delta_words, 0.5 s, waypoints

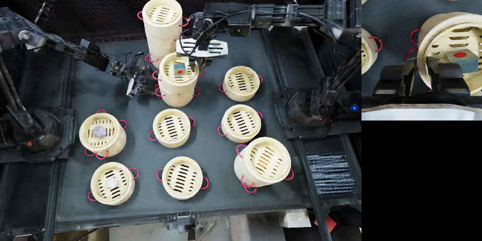R 44 620 431, -9 100 2, -100 -9 0, 13. L -100 753 440, 85 51 -15, 17 1 99, 42. Camera 778, -2 93 37, 100 2 0

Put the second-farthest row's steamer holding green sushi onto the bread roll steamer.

R left 7 down 11 away 3 tipnear 1 tipright 2 close 13 L right 0 tipaway 0 close 42
